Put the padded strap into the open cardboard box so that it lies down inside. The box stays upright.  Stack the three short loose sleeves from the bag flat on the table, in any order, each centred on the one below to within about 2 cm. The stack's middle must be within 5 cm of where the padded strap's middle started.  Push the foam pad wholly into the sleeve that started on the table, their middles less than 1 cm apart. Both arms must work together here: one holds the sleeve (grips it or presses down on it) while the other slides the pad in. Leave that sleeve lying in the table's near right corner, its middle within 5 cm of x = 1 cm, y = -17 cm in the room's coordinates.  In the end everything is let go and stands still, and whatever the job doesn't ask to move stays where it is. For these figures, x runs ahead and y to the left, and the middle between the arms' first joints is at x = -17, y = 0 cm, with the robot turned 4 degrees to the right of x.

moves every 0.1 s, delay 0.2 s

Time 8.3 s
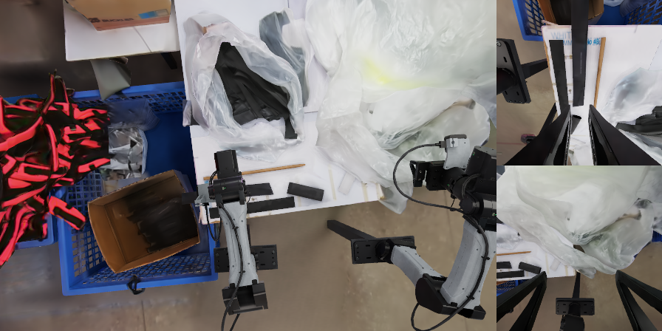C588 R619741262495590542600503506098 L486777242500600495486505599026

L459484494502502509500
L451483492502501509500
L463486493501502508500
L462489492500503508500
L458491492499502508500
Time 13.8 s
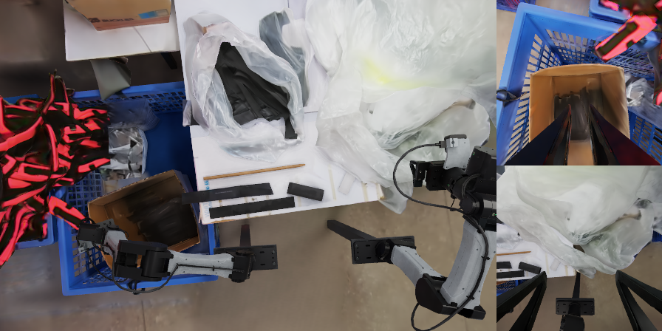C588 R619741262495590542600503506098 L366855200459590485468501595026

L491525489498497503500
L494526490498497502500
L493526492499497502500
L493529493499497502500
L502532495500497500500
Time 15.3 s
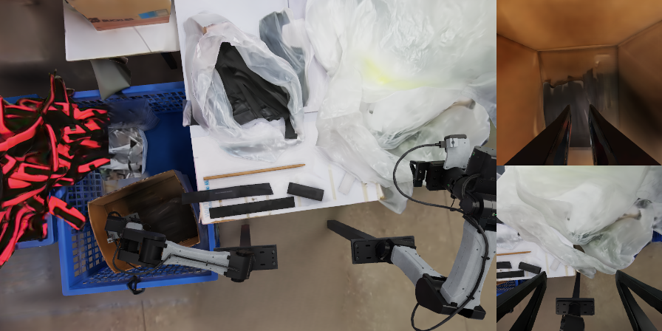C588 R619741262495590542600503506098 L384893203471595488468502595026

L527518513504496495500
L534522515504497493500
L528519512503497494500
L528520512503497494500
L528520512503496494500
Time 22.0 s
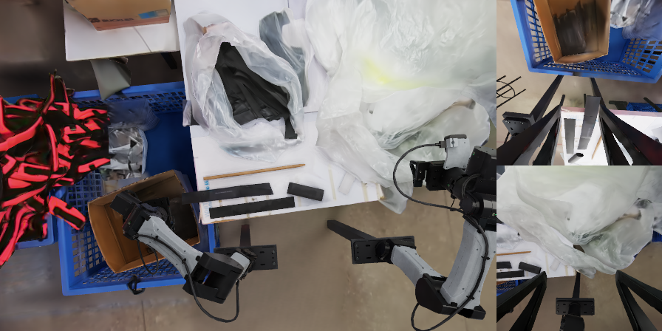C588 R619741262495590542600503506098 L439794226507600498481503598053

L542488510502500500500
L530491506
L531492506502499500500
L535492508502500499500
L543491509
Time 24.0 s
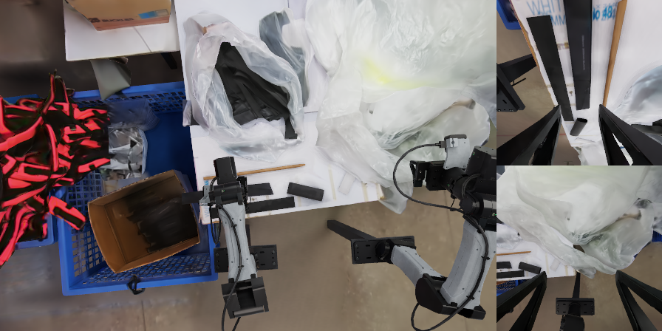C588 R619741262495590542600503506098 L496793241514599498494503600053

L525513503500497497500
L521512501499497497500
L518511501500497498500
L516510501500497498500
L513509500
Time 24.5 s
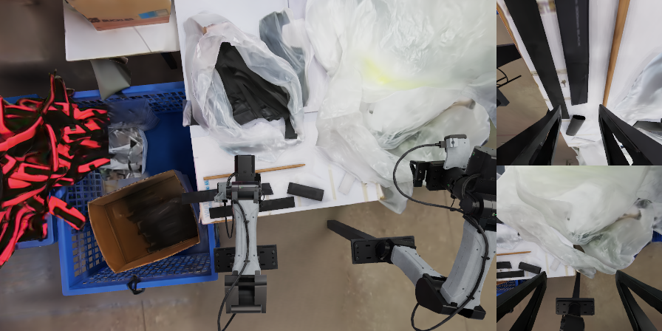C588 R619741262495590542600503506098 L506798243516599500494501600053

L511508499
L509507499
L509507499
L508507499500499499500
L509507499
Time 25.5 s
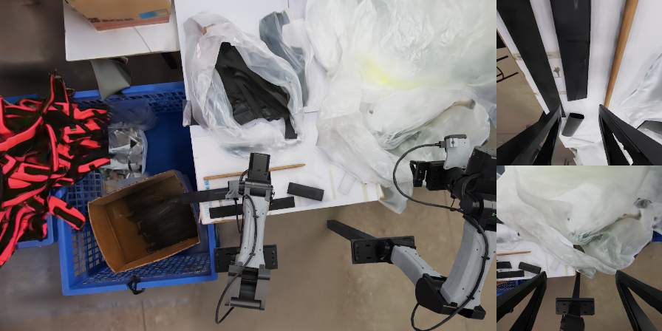C588 R619741262495590542600503506098 L513801244516599499492502600053

L501503498
L501502498
hold
hold
hold
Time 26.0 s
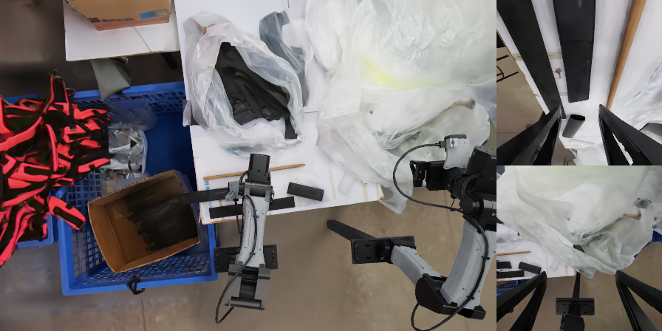C588 R619741262495590542600503506098 L513802244517599499492503600053

hold
hold
hold
hold
hold
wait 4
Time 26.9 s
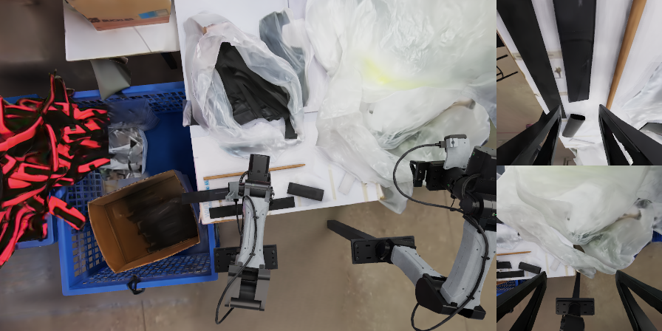C588 R619741262495590542600503506098 L513802244517599500492502600053

L499507499
L498514498
L498512497
L498513497
L498513498
L497515496
L497515496497500500500
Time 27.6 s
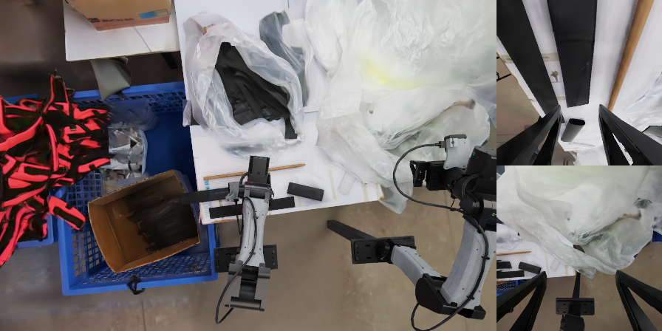C588 R619741262495590542600503506098 L513806244517598503492499600053

L497514497497500500500
L497514497497500500500
L497514497497500500500
L497514496496501500500
L498511496496501500500
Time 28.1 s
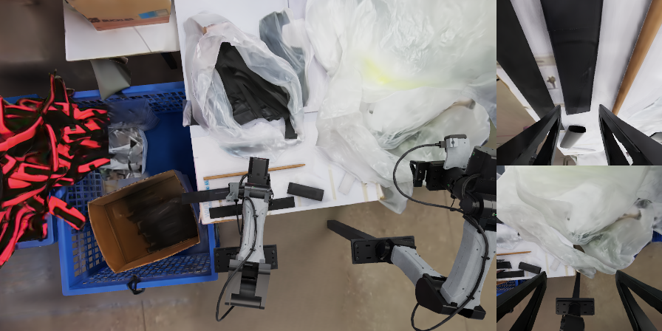C588 R619741262495590542600503506098 L513810244518598503492498600053

L498508497497501500500
L498506498
L497506498
L497505497
L497505497
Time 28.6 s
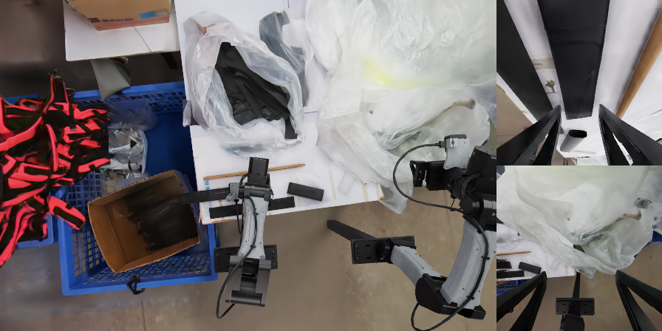C588 R619741262495590542600503506098 L513811244518598502492499600053

L498504498
L498503499
L498502499
hold
L499502500
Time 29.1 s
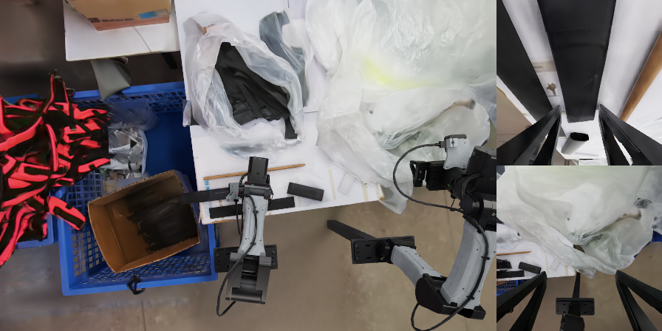C588 R619741262495590542600503506098 L513812243518598500493501600053

L499504500
L499504500
L499503499
L499503499
L499503499
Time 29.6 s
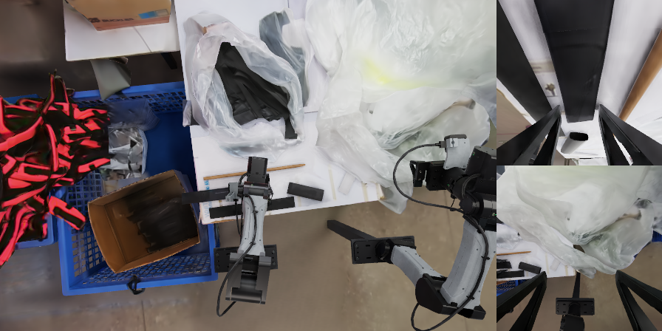C588 R619741262495590542600503506098 L513812243518598500493501600053

L499503499
L499503498
L499503498
L499503498
L499502498499499501474
L499500498499499501474
L499500497498499501487
L499500497498500501490
L500500498499500501490
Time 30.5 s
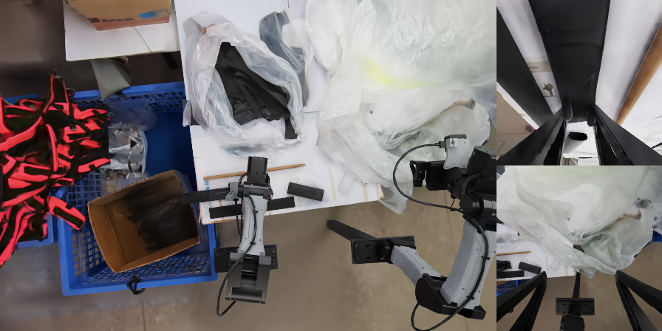C588 R619741262495590542600503506098 L513812244519598501493500600037

L500500498499500501490
L499500498
L499500497
L499497498
L499495498
L497486498
L495477498
L491464504502500503490
L489451512506500505490
L487445516508500507490
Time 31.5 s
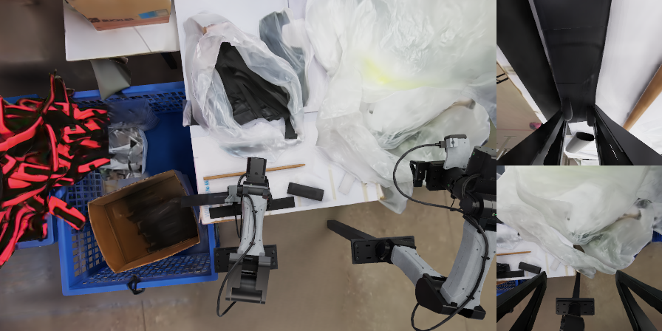C588 R619741262495590542600503506098 L512810239518598493492509599037

L485447514508500509490
L486457512507500508490
L488466511507501507490
L492477510506501505490
L494482508506501503490
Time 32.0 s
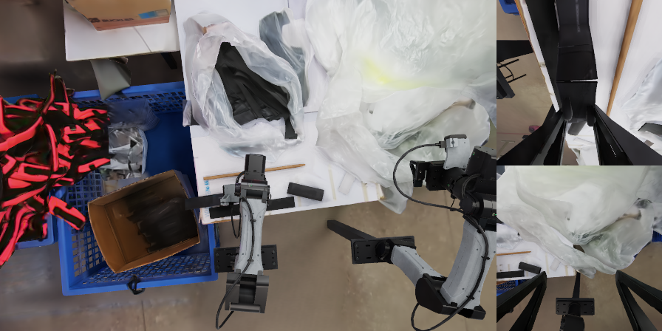C588 R619741262495590542600503506098 L508795241511599494492507599037

L496485507506500502490
L497485507506500502490
L497485507506500502490
L497485507506500502490
L498488506505500502490
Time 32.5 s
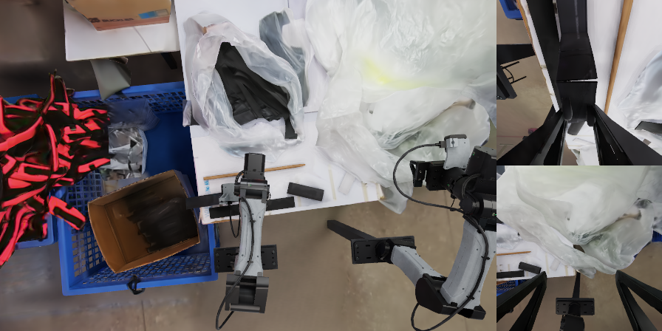C588 R619741262495590542600503506098 L507793242509599495492506600037

L499493503
L500498501
hold
hold
hold
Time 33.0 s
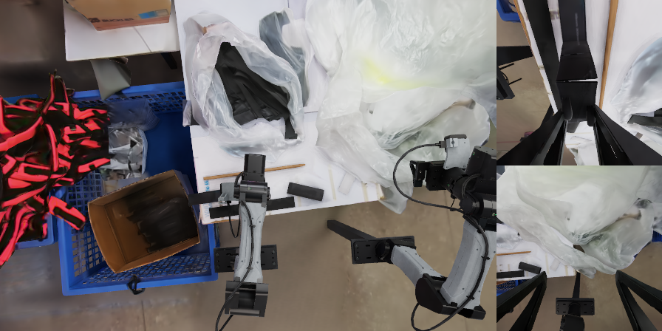C588 R619741262495590542600503506098 L506790243507600499492501600037

L498497500
L495495499
L489489499500500502490
L482485499500500503490
L473479499500501505490
L466476498500502506490
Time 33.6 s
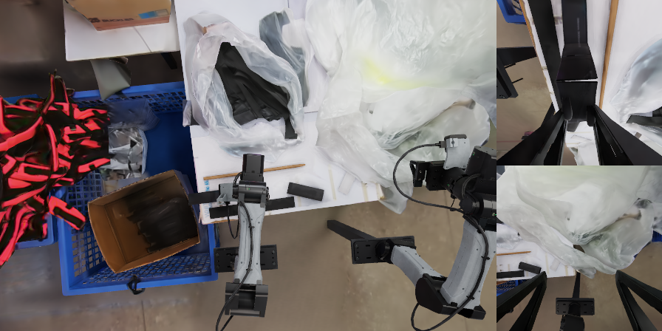C588 R619741262495590542600503506098 L504787242506600498491502600037

L461476498501503507490
L460478498501503507490
L462481497500504507490
L460485496500504506490
L458487495499504506490
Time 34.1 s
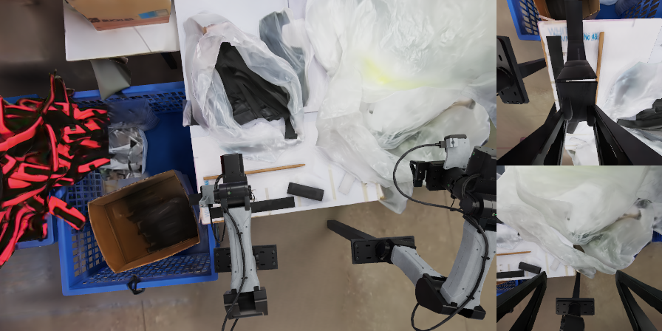C588 R619741262495590542600503506098 L489777242499600499488501599037

L457489494498505506490
L457493493497505506490
L456498493496505505490
L455501492496505505490
L468503495496505503490
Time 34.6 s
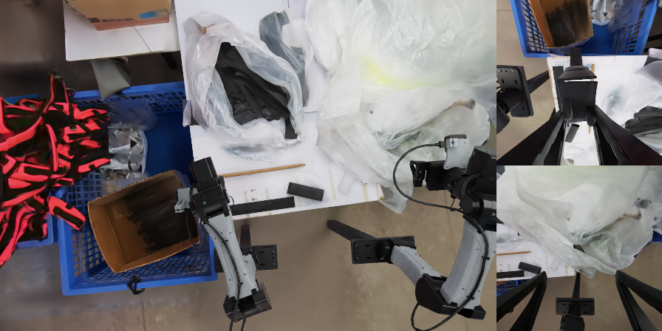C588 R619741262495590542600503506098 L472771240491600501488498599037

L468504494496505503490
L463505495497505503490
L455506494498504504490
L467505497498504503490
L468508495497504502490
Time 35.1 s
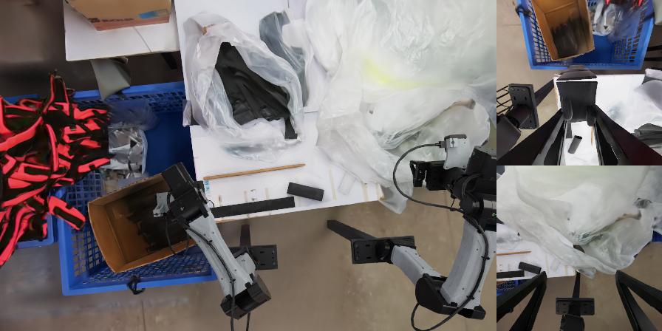C588 R619741262495590542600503506098 L457770237486599499488500599037

L463510493498503502490
L456513491497502503490
L469511493497503502490
L470513493497503502490
L465515491498502503490
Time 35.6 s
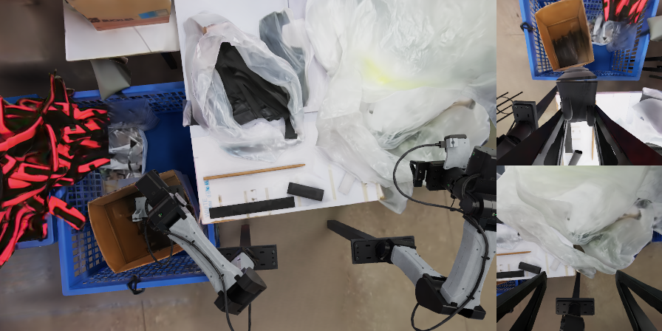C588 R619741262495590542600503506098 L443773234483598498488500599037

L458519487497501503490
L472517490496502501490
L474519489496502501490
L470522488497501502490
L464527482497499502490
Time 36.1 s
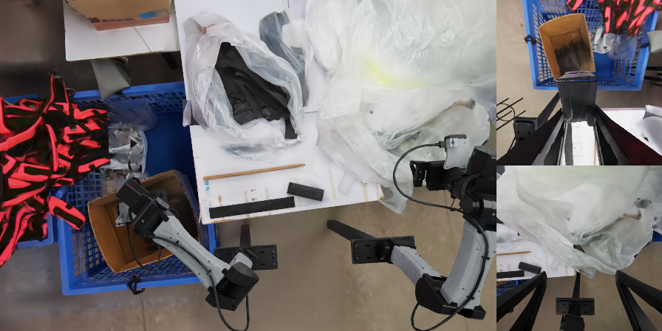C588 R619741262495590542600503506098 L431776231478597498488499599037

L477526484496500499490
L480530483495500498490
L477533483495500499490
L471538479495498500490
L482534481495499498490
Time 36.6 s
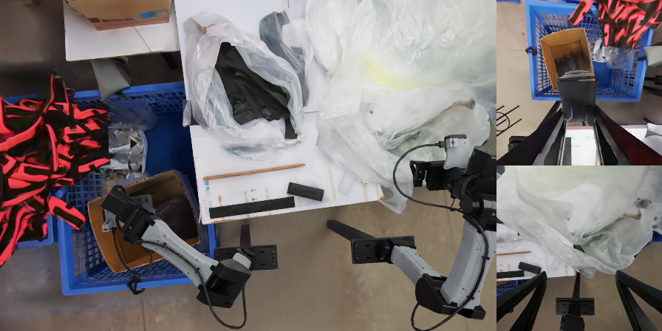C588 R619741262495590542600503506098 L417781227471596498484497599037

L482534481495499498490
L478534481496499499490
L473539478495498499490
L484535481495499497490
L484535481496499498490
